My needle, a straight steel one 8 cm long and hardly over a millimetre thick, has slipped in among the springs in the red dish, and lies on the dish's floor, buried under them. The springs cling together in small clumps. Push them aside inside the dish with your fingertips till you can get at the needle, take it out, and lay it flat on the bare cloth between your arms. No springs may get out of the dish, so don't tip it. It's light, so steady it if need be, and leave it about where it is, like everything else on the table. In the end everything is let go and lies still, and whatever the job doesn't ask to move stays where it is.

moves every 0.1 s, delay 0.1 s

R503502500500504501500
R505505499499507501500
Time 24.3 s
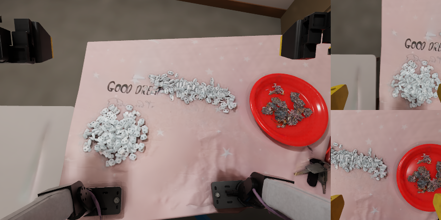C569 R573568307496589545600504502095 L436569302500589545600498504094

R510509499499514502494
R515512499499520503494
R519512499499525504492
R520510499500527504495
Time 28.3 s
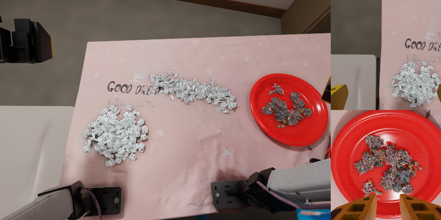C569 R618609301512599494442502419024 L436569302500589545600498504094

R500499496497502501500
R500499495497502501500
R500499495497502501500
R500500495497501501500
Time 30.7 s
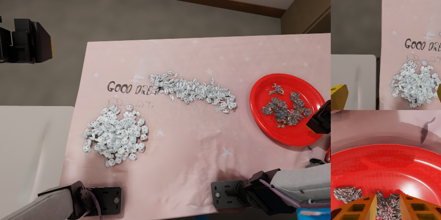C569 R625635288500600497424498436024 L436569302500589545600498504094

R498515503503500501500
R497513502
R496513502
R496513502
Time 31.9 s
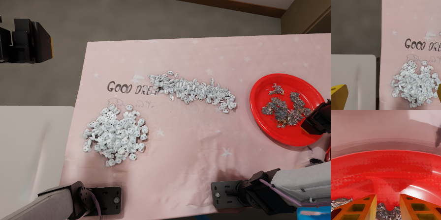C569 R625640288500600498423499436024 L436569302500589545600498504094

R497502501
hold
hold
hold
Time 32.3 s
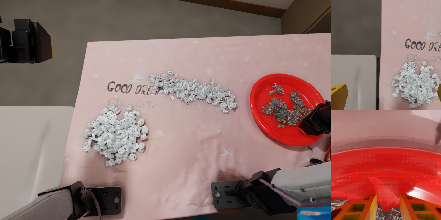C569 R624641289499600499423499436024 L436569302500589545600498504094

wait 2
R495499506500497500500
R490499512500494500500
R485498516500492500500
R481498520500490500500
R481498519500490500500
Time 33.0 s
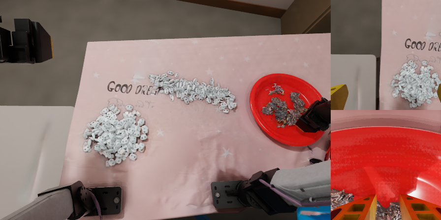C569 R620641293499600499428499431024 L436569302500589545600498504094

R481498518500490500500
R481498518500490500500
R480497518500490500500
R479497517500490500500
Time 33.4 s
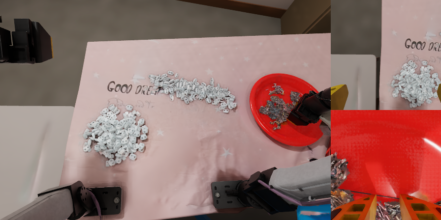C569 R614641298499600499435499424024 L436569302500589545600498504094

R480497516500491500500
R486497512500494500500
R487497510500494500500
R488497510500494500500
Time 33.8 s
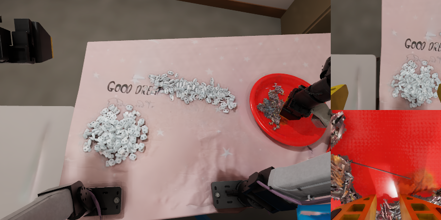C569 R610641301499600499441499419024 L436569302500589545600498504094

R487497510500494500500
R488497510500495500500
R488497509501495500500
R489498509501495501500
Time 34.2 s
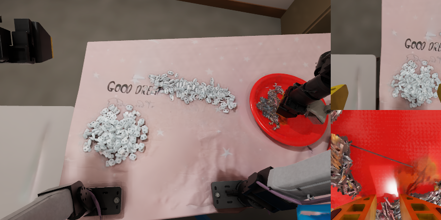C569 R606641304500600499446499416024 L436569302500589545600498504094

R489498509501495501500
R489497509501496501500
R491498508501497501500
R493498506
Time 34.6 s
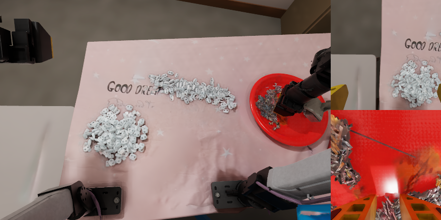C569 R604641305500600498448499414024 L436569302500589545600498504094

R495498505
R496498505
R496498505
R496498505
R496498504
R497498504
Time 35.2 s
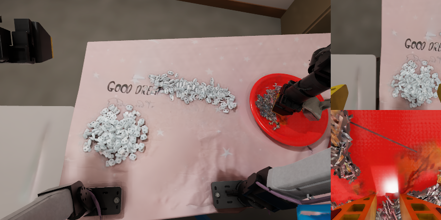C569 R604641305500600499449499414024 L436569302500589545600498504094

R499498502
R501498501
R503498500
R503499499
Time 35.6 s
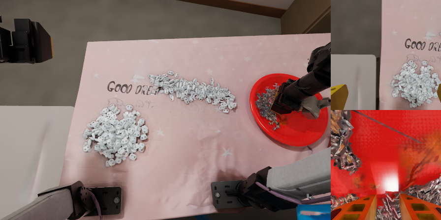C569 R602641307499600500450500413024 L436569302500589545600498504094

R502500498
R502500498
R502500498
R502500498
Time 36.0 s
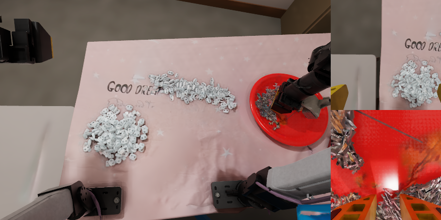C569 R603641307499600500450499414024 L436569302500589545600498504094

R502501498
R501501499
R501500499
R504495496499495499500
R507489494499491499500
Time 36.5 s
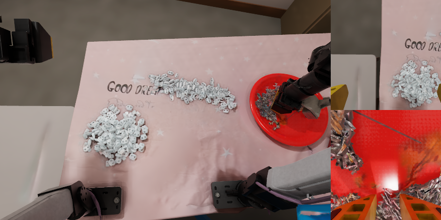C569 R603641306499600500450499413024 L436569302500589545600498504094

R512484491500483499500
R518481487501477499500
R521483484501473499500
R522486484502470499500
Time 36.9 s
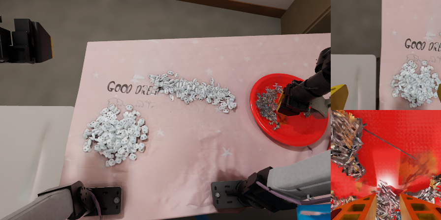C569 R607638302498600498464497407024 L436569302500589545600498504094

R521491485502468499500
R520493486502468499500
R513493492502475499500
R507493497502469499500
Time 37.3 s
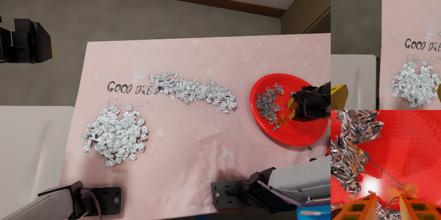C569 R613637298498600497485497401024 L436569302500589545600498504094

R502493501503462499500
R502493503503454499500
R502493504503450499500
R504498502503458499500
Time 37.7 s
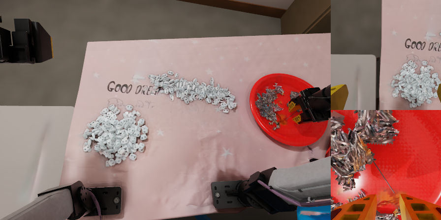C569 R614637296498600497525497403024 L436569302500589545600498504094

R506503501503466499500
R505507501504475499500
R504510502503481499500
R502510502503488499500
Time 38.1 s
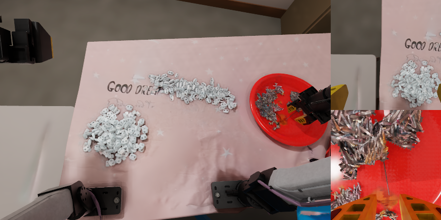C569 R615637296498600497549498413024 L436569302500589545600498504094

R501511502502492499500
R500513502502495500500
R500513501501497500500
R499513501
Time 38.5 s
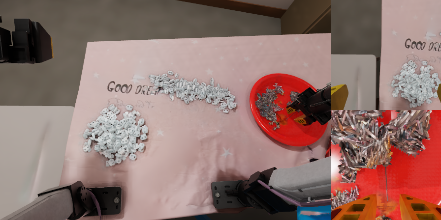C569 R615639296499600498555499416024 L436569302500589545600498504094

R499514501
R499512501
R499510501
R499508502
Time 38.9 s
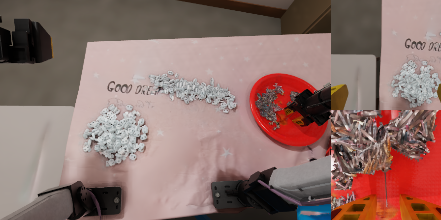C569 R615641296499600498555498416024 L436569302500589545600498504094

R499507501
R498506501
R498506500
R498505501
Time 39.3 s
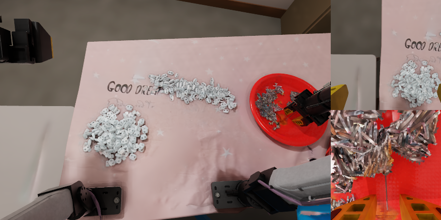C569 R615642296500600498555498417024 L436569302500589545600498504094

R499503501
R499503501
R499503501
R499503501
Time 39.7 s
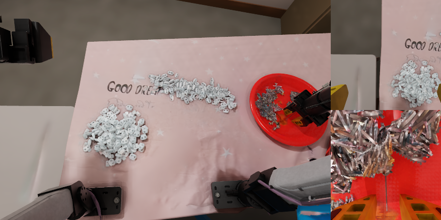C569 R615642296500600498556498417024 L436569302500589545600498504094

R500503501
R499503501
R500503501
R500503501
R500503500
R499503501
R499503501501500500477
R500503501501500500477
R500503498500500500493
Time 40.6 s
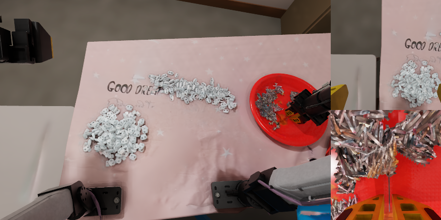C569 R615642297499600500556500417000 L436569302500589545600498504094

R499500497
R499500498
R499500497
R499496497
R499493497
R499487498
R499481497
R499473499
R499466501
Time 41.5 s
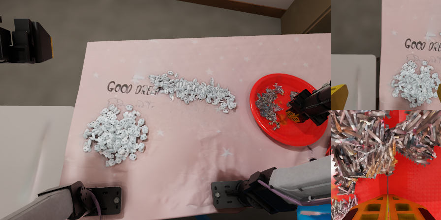C569 R615642297499600499557500418000 L436569302500589545600498504094

R499462505
R498461508
R497467507
R495472507
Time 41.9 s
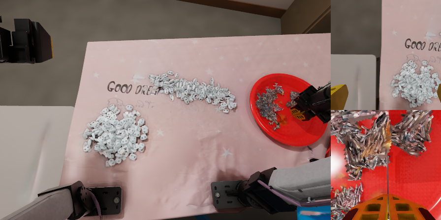C569 R615636297499600499557500418000 L436569302500589545600498504094

R495477505
R497480504
R499481503
R500481504
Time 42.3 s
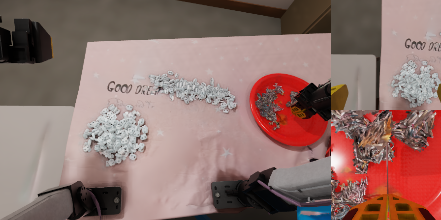C569 R614635298498600498557499418000 L436569302500589545600498504094

R500481505502501498500
R500481505502501498500
R500483504502501498500
R500490501
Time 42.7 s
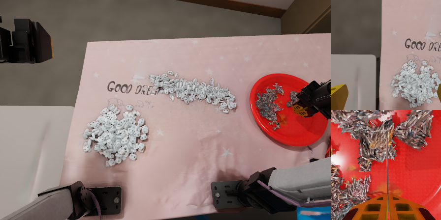C569 R614632299499600499557500418000 L436569302500589545600498504094

R499497499
hold
hold
hold
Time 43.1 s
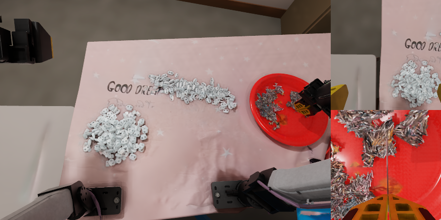C569 R614630299499600500556500417000 L436569302500589545600498504094

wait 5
R489496497
R477491494
R465488490
R457486484
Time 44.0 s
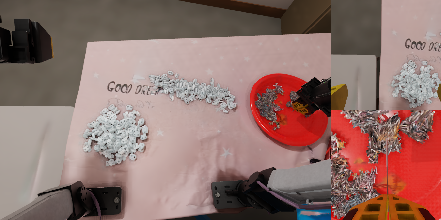C569 R610628299500600500557500418000 L436569302500589545600498504094

R455487481
R467493483498503502500
R467498483498503502500
R464502482498502502500
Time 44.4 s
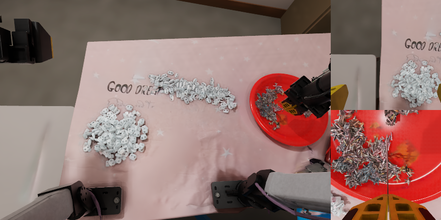C569 R598623297501600502558501419000 L436569302500589545600498504094

R456503480498501502500
R466501484
R468502484498503501500
R465504483498503501500
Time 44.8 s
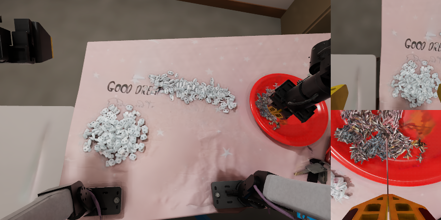C569 R586623294501600502559501420000 L436569302500589545600498504094

R457506480498502501500
R468504483498503501500
R470504483498504501500
R467505483498504501500
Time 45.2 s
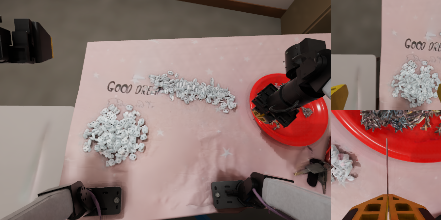C569 R574623291501600502561501421000 L436569302500589545600498504094

R459506480497502501500
R470504483498503501500
R471504483498505501500
R468505481497505500500
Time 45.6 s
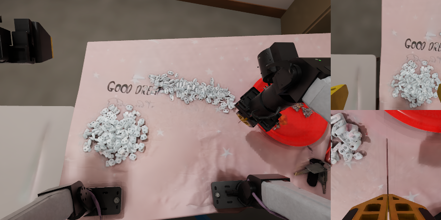C569 R563623288500600502563501423000 L436569302500589545600498504094

R460506479497503500500
R472506482497505500500
R474506483497506500500
R471505483498506500500
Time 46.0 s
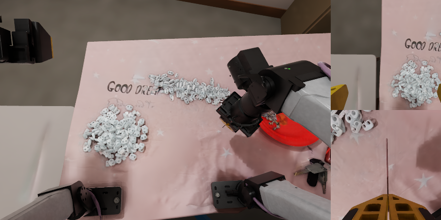C569 R550624285500600501564501423000 L436569302500589545600498504094

R463505481498504500500
R474505485498505500500
R474506488498506500500
R469505489498505500500
